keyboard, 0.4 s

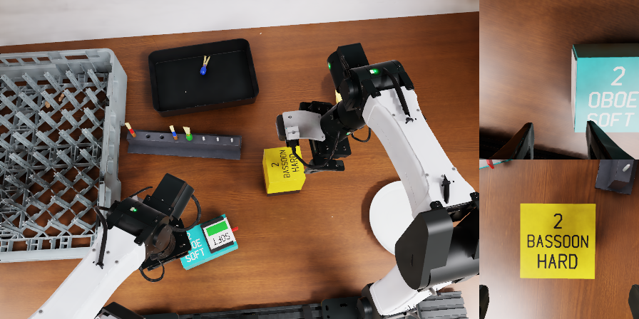R 122 736 307, -40 91 -5, -14 0 99, 92. L -156 823 119, -1 100 -1, 92 1 39, 36. Camera 915, -1 93 36, 100 1 0

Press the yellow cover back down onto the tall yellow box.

L> x1
